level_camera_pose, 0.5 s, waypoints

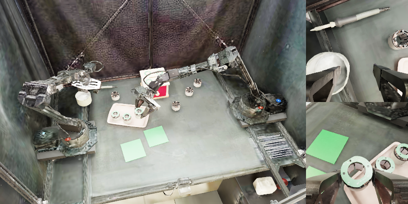R -70 937 747, -54 68 -49, -66 2 75, 45. L -338 940 902, 7 93 37, 98 0 -18, 53. Camera 1040, 0 75 66, 100 0 0
R482734437446568451434502575045 L415735476507593537598500482053

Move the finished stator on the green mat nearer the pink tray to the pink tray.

R463734456434568469457500590031
